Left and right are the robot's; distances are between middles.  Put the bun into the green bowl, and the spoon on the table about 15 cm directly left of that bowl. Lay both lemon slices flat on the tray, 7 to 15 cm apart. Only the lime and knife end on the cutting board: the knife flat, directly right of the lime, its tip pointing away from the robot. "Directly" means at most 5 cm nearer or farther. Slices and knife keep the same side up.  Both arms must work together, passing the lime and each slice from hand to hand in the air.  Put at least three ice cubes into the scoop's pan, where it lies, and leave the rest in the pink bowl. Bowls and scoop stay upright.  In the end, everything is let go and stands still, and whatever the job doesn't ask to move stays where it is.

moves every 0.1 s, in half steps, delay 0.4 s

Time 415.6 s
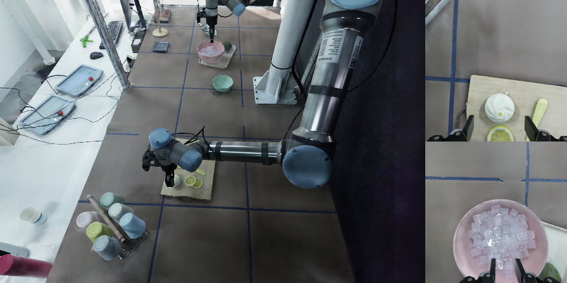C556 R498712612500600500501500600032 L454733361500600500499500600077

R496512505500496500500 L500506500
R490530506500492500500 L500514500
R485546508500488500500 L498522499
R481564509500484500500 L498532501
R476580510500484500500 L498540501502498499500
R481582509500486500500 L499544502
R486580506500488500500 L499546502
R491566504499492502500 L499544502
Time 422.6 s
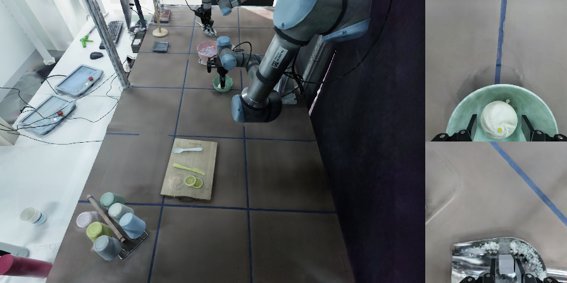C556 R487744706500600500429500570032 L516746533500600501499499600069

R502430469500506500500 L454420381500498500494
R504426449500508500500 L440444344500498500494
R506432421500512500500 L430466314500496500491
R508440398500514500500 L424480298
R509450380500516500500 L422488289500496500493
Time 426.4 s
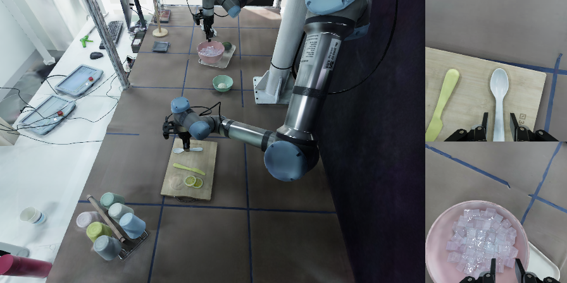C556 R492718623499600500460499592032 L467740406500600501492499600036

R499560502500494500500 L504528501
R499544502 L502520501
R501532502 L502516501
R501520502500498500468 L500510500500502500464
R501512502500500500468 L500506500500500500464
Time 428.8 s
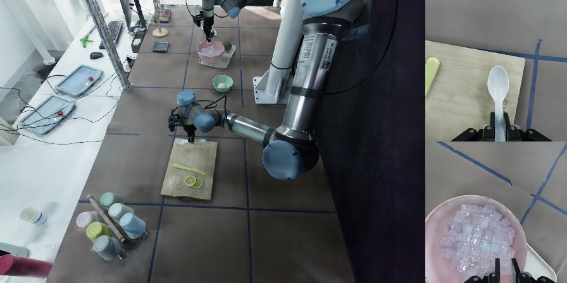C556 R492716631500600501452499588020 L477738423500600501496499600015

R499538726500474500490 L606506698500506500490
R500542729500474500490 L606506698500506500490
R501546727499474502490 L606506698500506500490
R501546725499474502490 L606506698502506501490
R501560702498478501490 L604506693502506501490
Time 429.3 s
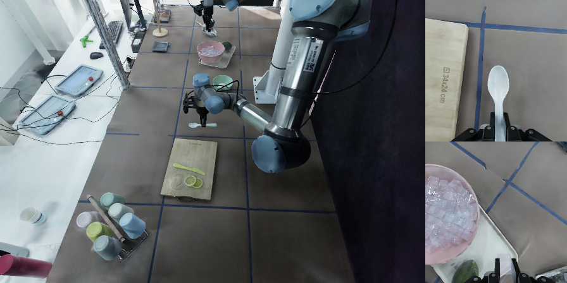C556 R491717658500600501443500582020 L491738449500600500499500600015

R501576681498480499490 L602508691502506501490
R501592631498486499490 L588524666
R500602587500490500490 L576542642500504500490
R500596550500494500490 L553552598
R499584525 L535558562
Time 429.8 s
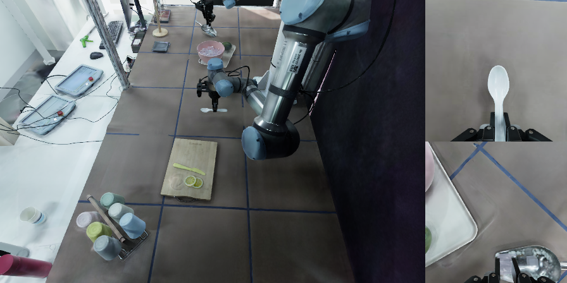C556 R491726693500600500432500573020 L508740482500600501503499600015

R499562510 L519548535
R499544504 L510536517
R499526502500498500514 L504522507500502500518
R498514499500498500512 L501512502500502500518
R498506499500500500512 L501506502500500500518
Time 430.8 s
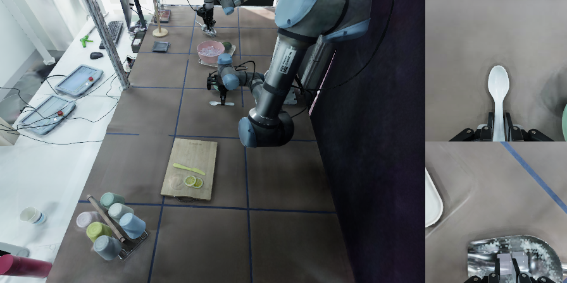C556 R491742702500600500429500571033 L516749497500600501505499600033

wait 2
R500492500 L500490500
R500484500 L500480500
R501468496 L495454488
R501452496499502502500 L489430478
R504438478500506500500 L469426433500504500500
R508430463500510500500 L451430393
R515430432500514500500 L433444352500508500500
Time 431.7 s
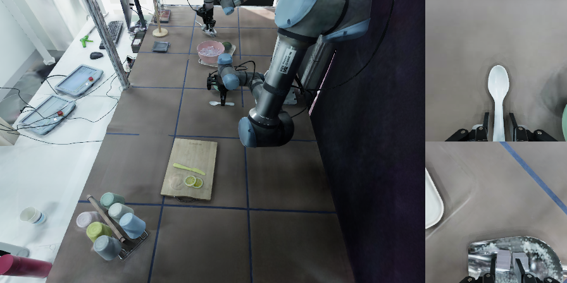C556 R491741702500600500429500571032 L516748497500600501505499600033

R520432406500518500500 L421458324500510500500
R528440379500524500500 L413468307500510500500
R532448357500526500500 L409476298500510500500
R535454346500530500500 L407478293500510500500
R537458338500532500500 L407480291500512500500
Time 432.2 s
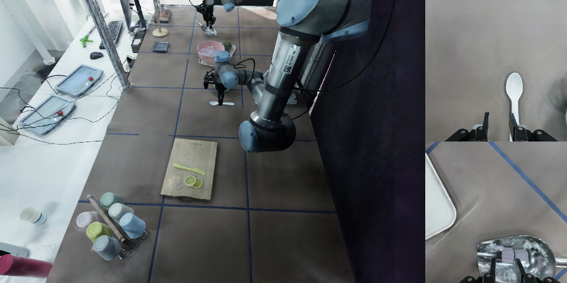C556 R492731694500600500433500574032 L508738480500600501508499600033

R538460334500532500500 L408480289500512500500
R537460332500532500500 L406480289500512500500
R537460330500532500500 L406482287500510500500
R538462328500532500500 L406482287500510500500
R538466328500534500500 L406482287500510500500
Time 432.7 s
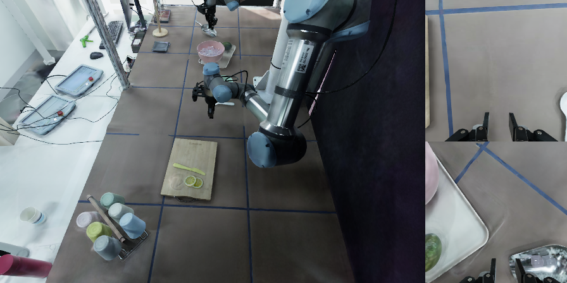C556 R497724674500600500444500583032 L496735453500600501513499599033

R538472328500534500500 L406484287500510500500
R536478327500534500500 L407484285500510500500
R536486327500532500500 L409484285500510500500
R536490336499530502500 L411488290500510500500
R534494343499530502500 L412492297500510500500
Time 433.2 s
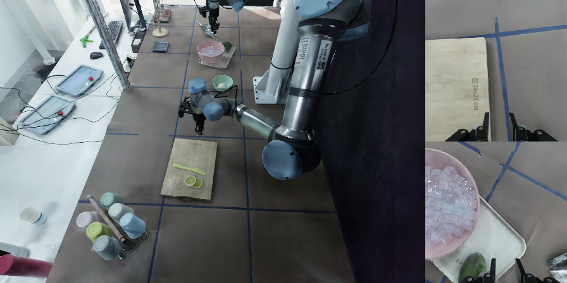C556 R503718645500600501461500592032 L480732419500600501520499598033

R530496363499526502500 L429520332500508500500
R528498379500524500500 L446548368500506500500
R521500404500518500500 L464556415
R517500424500514500500 L479556450
R512500449500510500500 L489540474
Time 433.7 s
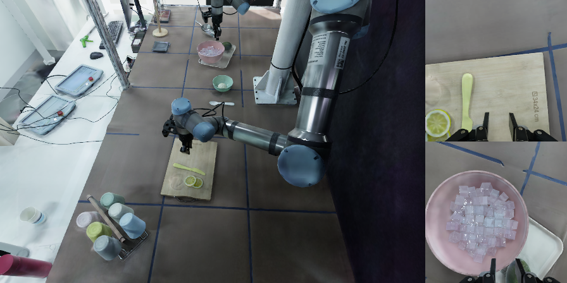C556 R507717623500600501474499597032 L468731391500600501524499597033

R507500469 L494524486
R505500483 L497514495
R502500492 L499506498
R501500496
hold
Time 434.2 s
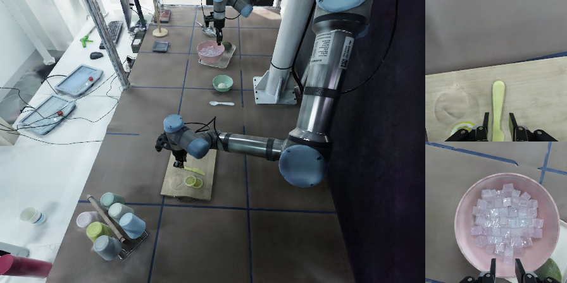C556 R510717610500600501483499598032 L463739380500600501526499597033

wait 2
R500506500 L500502500
R500512500 L500506500
R500528500 L501510502
R499542502500502500500 L501514502
R499558504500504500500 L501518502500498500500
R499570504 L501522502
R499572504500506500500 L501524502500496500500
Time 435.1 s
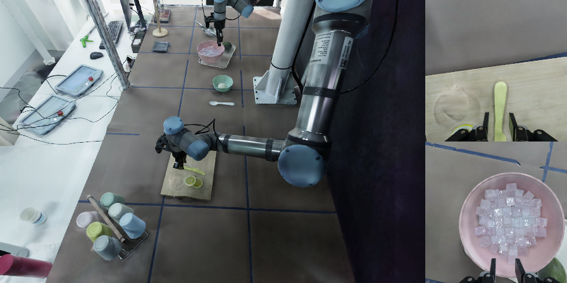C556 R510717609500600500483500599032 L463740380500600501526499597033

R499570504 L500524500
R499558504 L500522500
R499546502 L500520500
R499532502 L500516500
R499522502 L500512500
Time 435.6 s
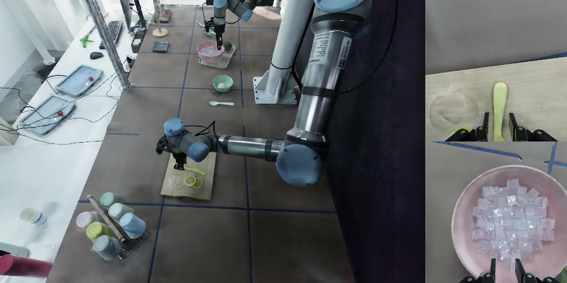C556 R510726609500600500485500599032 L463743381500600501525499597033

R499514502500500500468 L500506500500500500467
R499508502500500500468 L500504500500500500467
R499506502500500500468 L500502500500500500467
R499504502
R499504502501500498476 L500500500500500500480
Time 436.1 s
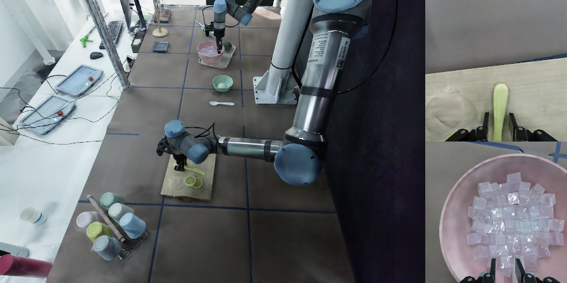C556 R510732609500600500486500599032 L463745381500600501524499597033

R501502502501500498482 L500500500500500500484
R501502502501500498482 L500500500500500500484
R499502504500500500482 L500500500500500500484
hold
hold
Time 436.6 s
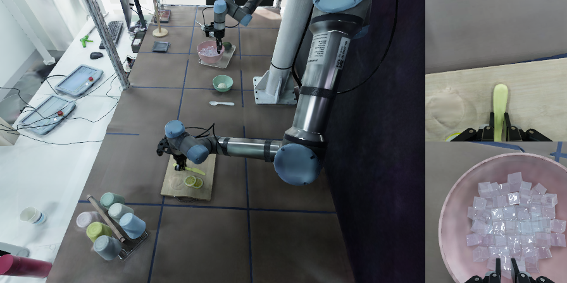C556 R510732609500600500486500599018 L463746381500600501524499597016

hold
hold
hold
hold
hold
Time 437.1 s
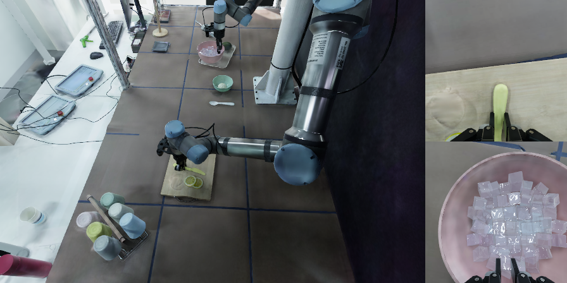C556 R510732609500600500486500599018 L463746381500600501524499597016

R499492504 L500492500
R499484504 L500484500500496500490
R501464504 L503470505500482500490
R499444504 L504458509502468501490
R498416508500498500490 L507456519502436501490
R496394513500494500490 L513456529500412500490
R491396547500488500490 L515464535500382500490
R486404579500484500490 L516472540500362500490
R480428621500476500490 L519482545500348500490
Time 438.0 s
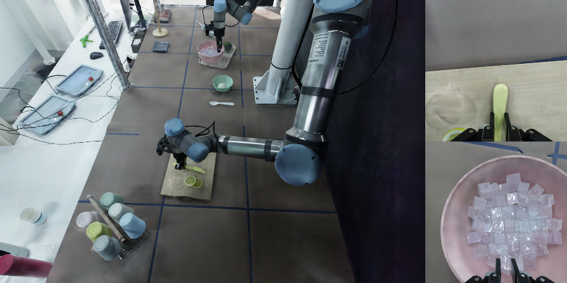C556 R510727610500600500486500599018 L464742382500600501511499599016

R476448653500470500490 L520490547500338500490
R471472677500464500490 L523494550500334500490
R469490691500460500490 L525496551500332500490
R469506699500458500490 L527496551500330500490
R467520705500458500490 L531498552500328500490
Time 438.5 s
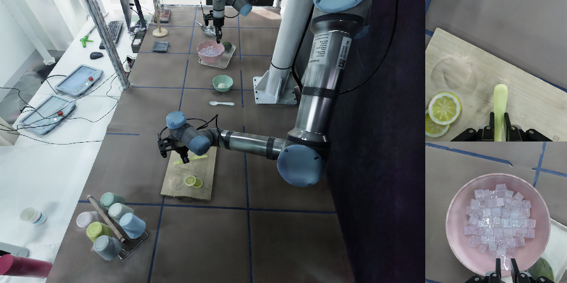C556 R508715623500600500476500597018 L466738388499600501444499583016

R469530707500456500490 L533498553500326500490
R468536709498456499490 L537498554500322500490
R469540707498456499490 L539500553500320500490
R469544705500456500490 L541500553500318500490
R470548697500460500490 L543502554500316500490
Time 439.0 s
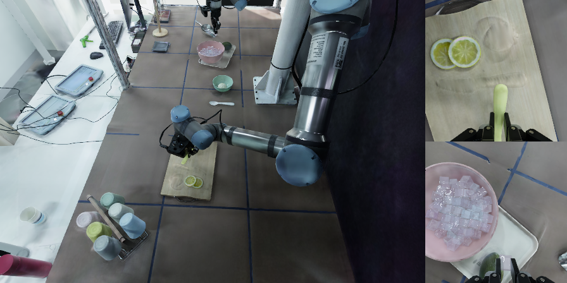C556 R503715650500600501458499591018 L469738395499600500403499522016

R472554689500462500490 L545502554500314500490
R475568661500468500490 L547506553500316500490
R480580638500472500490 L547508553500318500490
R486588596500480500490 L544518550500338500490
R491594562500486500490 L543528547500356500490
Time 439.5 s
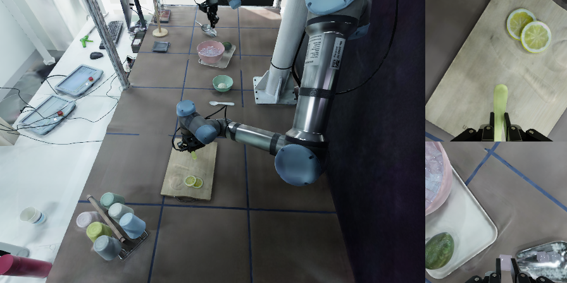C556 R498723683500600500438500578018 L475738403499600500423499436016

R494584536500490500490 L534536534502390501490
R497574518 L522542525502424501490
R498554508 L513536514502454501490
R499536502 L507530504500476500490
R498522499500500500514 L503520503500488500517
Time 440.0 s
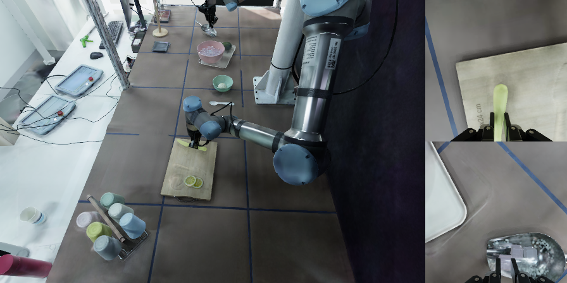C556 R496735697500600500430500572018 L481740409500600499483499401016

R498510499498500499514 L502512501500494500517
R499504498498500499514 L500506500500498500517
R499502498500500500514 L500502500500498500517
R499500498500500500513 L500500500500500500511
hold
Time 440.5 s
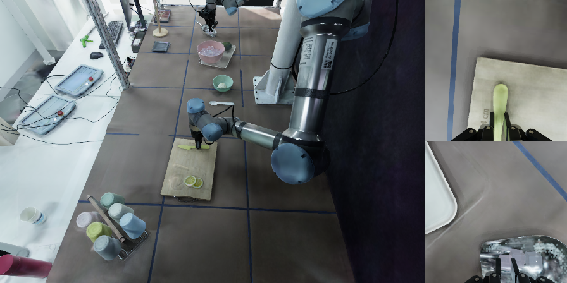C556 R495742698500600501429500570018 L482745411500600500502500400016

hold
hold
hold
R500490500 L500494500
R500482500 L500490500
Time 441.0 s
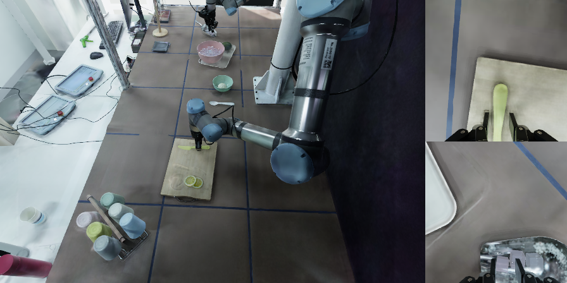C556 R495742698500600500429500570032 L483745411500600500503500400033

R501458498497502503500 L500480500
R502436499496504505500 L500470500
R523424471493512510509 L499460498
R543416444491520516509 L501450498
R570432405487530523519 L499444498
R591448376483538531519 L501440498
R606464353480546536527 L501444496
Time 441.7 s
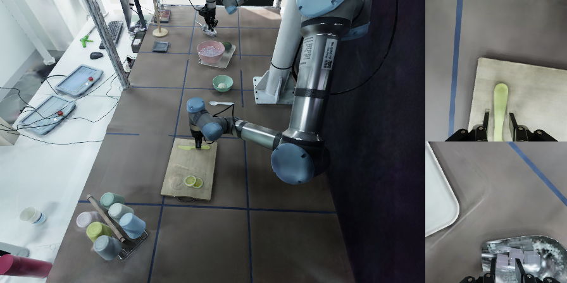C556 R495737697499600500430499571031 L483743411500600500502500400033

R616472339476550541522 L501448496
R620474330475554543529 L501456496
R623474327473554544523 L499464498
R620476330473552544527 L499474498
R617478334474550542520 L499484498
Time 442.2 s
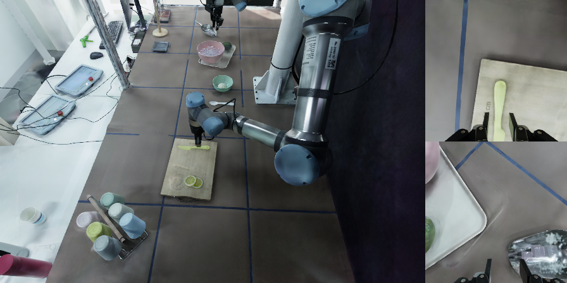C556 R507729681484599495444495583050 L483735411500600500502500400033

R591500360476542535519 L499490498
R568524384479536529513 L501494498
R541534422484524520510 L501496498
R522540452490516514505
R510530474494508507500
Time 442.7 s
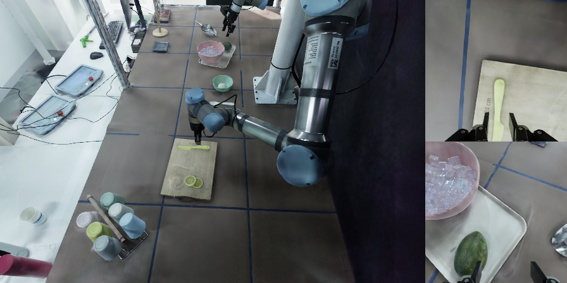C556 R526727654458590491471496596080 L483731411500600500502500400033

R503522488
R501514496
R501508498
R500504500
hold
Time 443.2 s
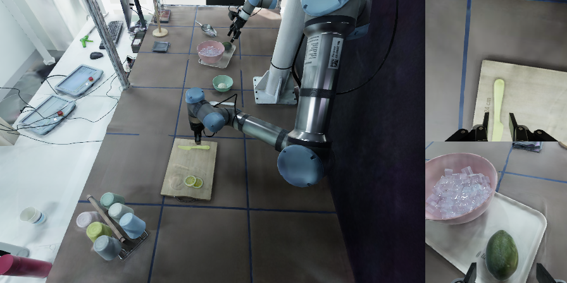C556 R530732646451587490480500598087 L483730411500600500502500400033

hold
hold
hold
R500504500
R498508499
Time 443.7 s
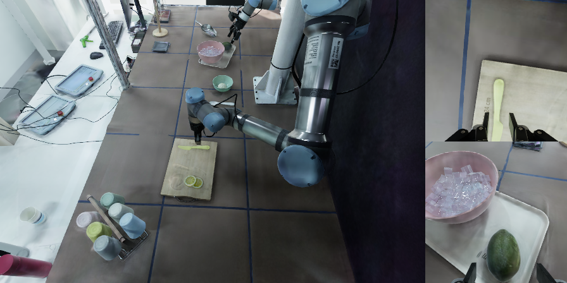C556 R530733646451587490480500598087 L483730411500600500503500400033

R496518501
R492528498500498500500
R490542499502496501500
R486554498
R486556498502494501500
R487556496
R488546497
R490536497500496500500
R494522498500498500460
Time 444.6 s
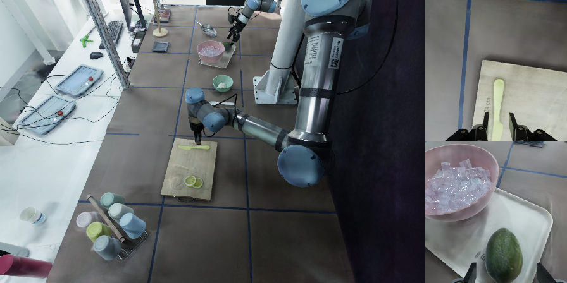C556 R529739645451587490479500598087 L483730411500600500503500400033

R496512499500498500460
R498506499500498500460
hold
R498500499500500500460
R500500500500500500460
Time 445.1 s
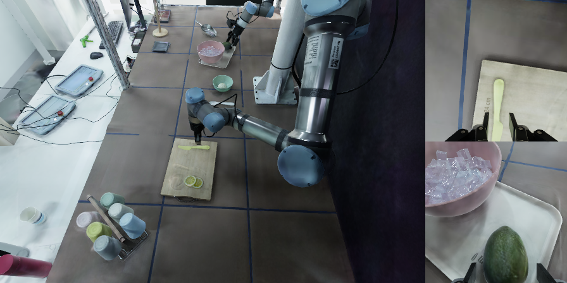C556 R528745645452587489477499597083 L483730411500600500503500400033

R499500502500500500460
R499500502500500500460
R499488502500500500460 L500496508502504501500
R499478502 L500494515502508501500
R499448502 L500488531505516504500
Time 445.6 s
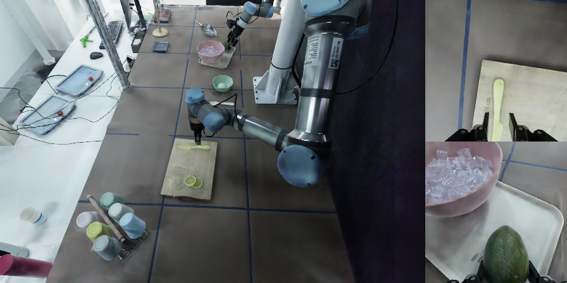C556 R527745645451587488476500597062 L483730411500600500503500400033

R499420502 L500484544507524506500
R500382500 L501476563510534509508
R500352500500496500490 L499472577511542511508
R489346466500488500490 L500464598515552514513
R479350434500482500490 L501458615516562517513
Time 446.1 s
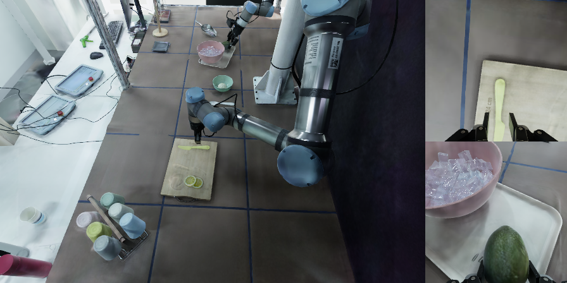C556 R527740645452587488476500597062 L483729414499600501497501400033

R464388384500470500490 L502454627518570518512
R452424345500460500490 L501450635519574520511
R442454315499452502490 L502448642519576520513
R437474297499448502490 L503446644521578521512
R433484288499444502490 L503444646521580521513
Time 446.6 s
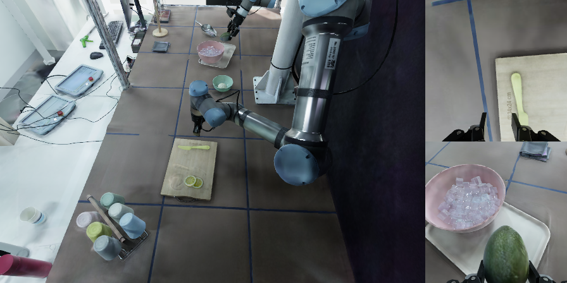C556 R526721640452587486471500596062 L483725426493599508473506404045

R432490285500444500490 L503444646521580521511
R430494285500442500490 L504444647521580521512
R430494283500442500490 L504444647521580521511
R430494283500442500490 L504446647521580521512
R430494283500442500490 L503448644521580521512
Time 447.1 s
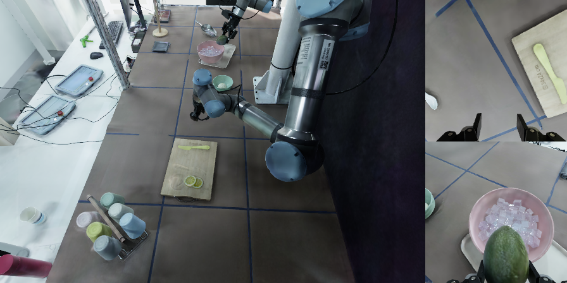C556 R517716612457587474447500585062 L483718447490597522437511423058

R430494283500442500490 L504448642521580521512
R432494284499442502490 L504448642521578521511
R432496284499442502490 L505452630519572520511
R432496284499442502490 L504456619518566518509
R432496284500442500490 L505462601515556514508
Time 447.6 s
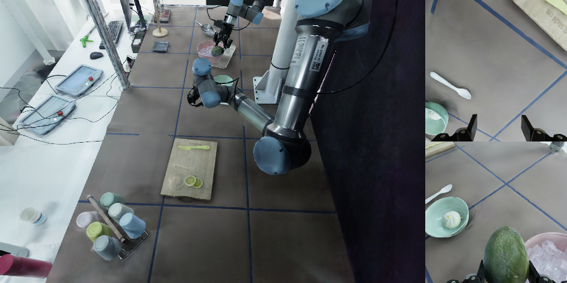C556 R505716576469587461422500563062 L483709471493592538408509461074

R432496285500442500490 L505468587513548512507
R432494285500442500490 L503474569509538511505
R433494288500442500490 L501480554508530508500
R438494306500448500490 L500486537505520505500
R445494325500454500490 L502492523503512503500
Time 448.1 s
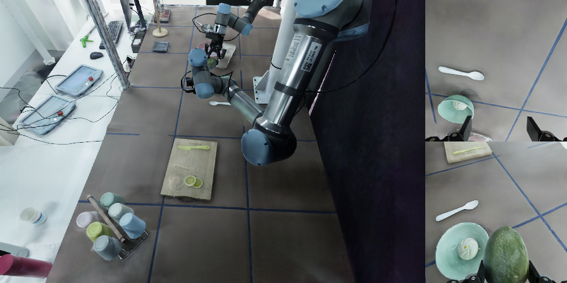C556 R496716546480587454408500540062 L483703487498588547400503491084

R455494363500464500490 L501496513502506501500
R467496395500472500490 L500498506
R478496431500482500490
R486498461500488500490
R493498479
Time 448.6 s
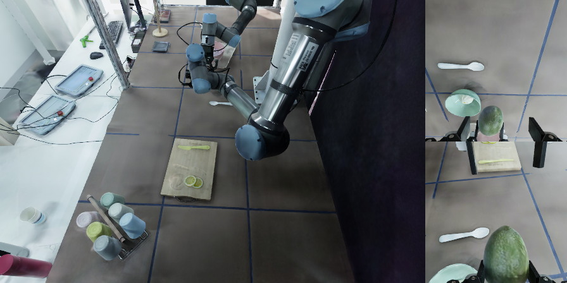C556 R487716517493587451401500513062 L484700494501587550400500504087

R496498491
R497498495
hold
hold
hold
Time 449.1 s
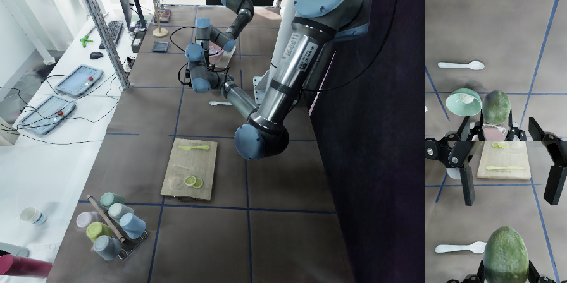C556 R484716509498587450400500505062 L484700494502586550400500504087

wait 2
L499504502
L501508504
L501522511
L504534516
L508548525
L508560531
L506566537499502502500
L506568539
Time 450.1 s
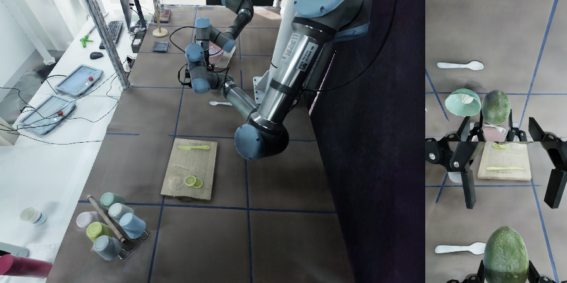C556 R484715508498587450400500505062 L483702495502586550400500504087

L506564537
L505558535
L505546528
L504534522
L504522516501500498460
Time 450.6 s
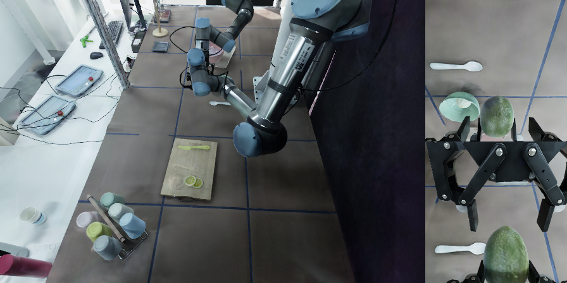C556 R484715508498587450400500505062 L484711499501587550400499505087

L504514509501500498460
L505508505501500498460
L505504504
L505504504500500500460
L501502502500500500460
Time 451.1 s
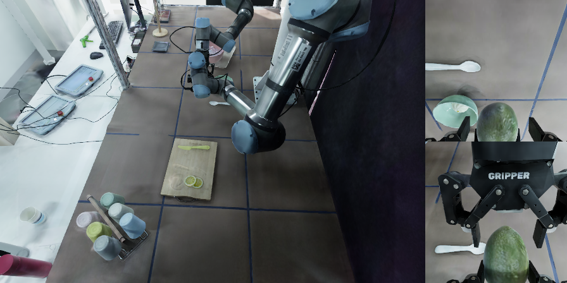C556 R484715508498587450400500505062 L484716503501587550400499505087

L501502502498500499460
R503498497 L502502501498500499460
R503498497 L502502501500500500460
R503496497
R503496497
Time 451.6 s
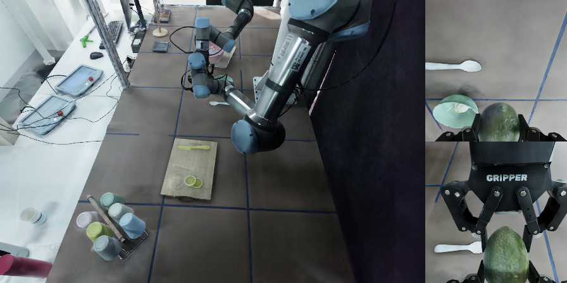C556 R484716509497587451400500505062 L484716503502586550400499505060

R503496497
R503496497
R503496497
R501496496
R501496496500500500525
R501496496500500500525
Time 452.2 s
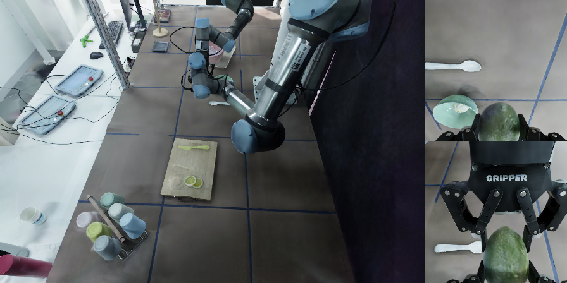C556 R484716509497587451400500505062 L484717503502586550400499505060

R501496496500500500525
R501496496500500500525
R502492499498500501525 L499502487498506499490
R501488502500500500512 L497502474498510499490
R502482509498502499500 L493506444498522499490
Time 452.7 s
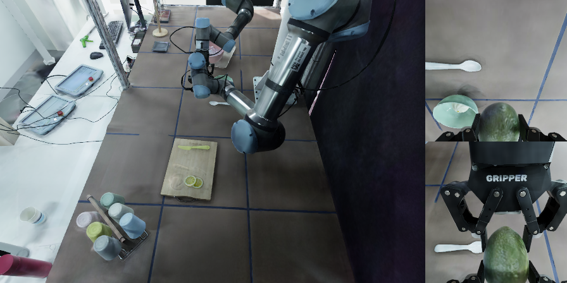C556 R484716509497587451400500505062 L484717503502586550400499505060

R502478515 L487510413500532500490
R500472521499506496500 L485514377500548500490
R499466525498508493500 L481516347500560500490
R498466529496520484494 L479518322500570500490
R500466531492528477494 L476520304500578500490
